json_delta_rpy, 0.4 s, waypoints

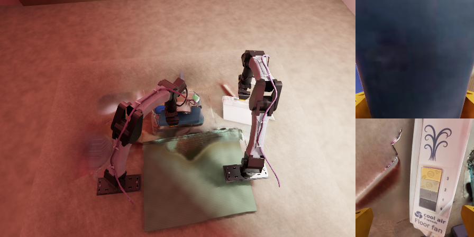R 432 -383 61, -12 -3 -99, -96 26 11, 92. L 315 22 58, -3 -6 -100, -100 -1 3, 79. Camera -161 27 948, 46 -3 -89, -9 -100 -2

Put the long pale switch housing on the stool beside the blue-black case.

{"right": {"position": {"x": -12.1, "y": -7.0, "z": 4.6}, "rotation": {"roll": -0.1, "pitch": 3.1, "yaw": -3.9}, "grip": 1.00}, "left": {"position": {"x": 3.4, "y": -2.7, "z": 10.0}, "rotation": {"roll": -1.0, "pitch": -1.1, "yaw": 0.0}, "grip": 0.65}}
